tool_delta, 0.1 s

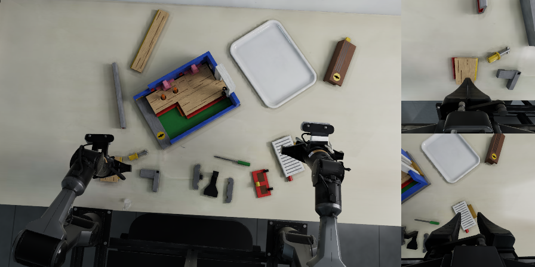R 301 1158 133, 3 92 40, 100 1 -9, 37. L -280 1253 70, 1 100 -3, 100 -1 -5, 0. Camera 1315, 0 99 14, 100 0 0

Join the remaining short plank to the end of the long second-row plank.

R500500500500500500501 L502497503501502501500
